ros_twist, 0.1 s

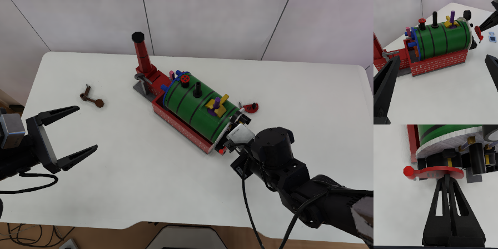R 341 -111 140, 60 36 -71, 68 -71 21, 6. L 319 231 277, 55 -83 -14, -83 -55 0, 97. Camera 146 11 729, 39 1 -92, 4 -100 0

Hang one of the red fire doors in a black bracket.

right_twist: {linear: {x: 0.021, y: -0.028, z: -0.007}, angular: {x: 0.58, y: 0.02, z: -0.39}}
right_gripper: {position: 0.000}
left_twist: {linear: {x: 0.000, y: 0.000, z: 0.000}, angular: {x: 0.00, y: 0.00, z: 0.00}}
left_gripper: {position: 0.098}
